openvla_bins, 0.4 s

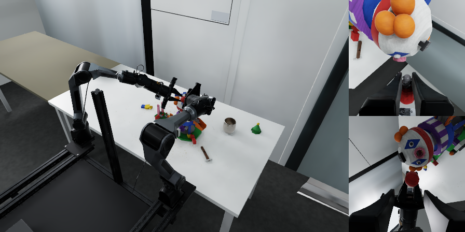R 60 -79 1097, -24 -17 96, -37 93 7, 46. L 35 -87 1181, 88 36 30, 39 -92 -3, 15. Camera 948, 1 -77 -63

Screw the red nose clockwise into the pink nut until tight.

128 128 128 129 128 129 119 128 128 128 128 128 128 0
